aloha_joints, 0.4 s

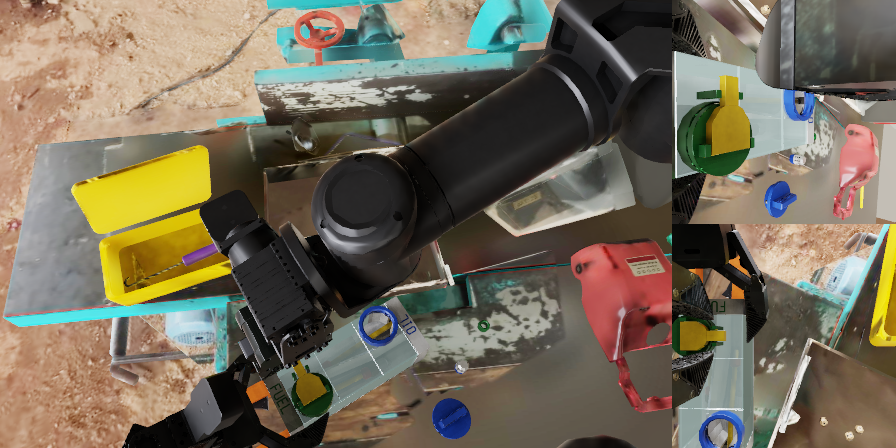R joints 78 -153 -75 -118 -178 2 -76, 334 5 139, 4 0 -100, 3 -100 1, 31. L joints -6 44 -34 -121 14 24 -49, 312 -13 34, 2 -87 -50, -100 -2 -1, 86. Camera 173 34 757, 42 -23 -88, -48 -88 0
[-0.109, 0.772, -0.593, -2.111, 0.236, 0.418, -0.859, 0.91, 1.353, -2.668, -1.316, -2.051, -3.108, 0.030, -1.329, 0.33]

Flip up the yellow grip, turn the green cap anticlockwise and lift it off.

[-0.104, 0.769, -0.603, -2.107, 0.230, 0.411, -0.858, 0.48, 1.376, -2.668, -1.319, -2.045, -3.090, 0.030, -1.327, 0.33]
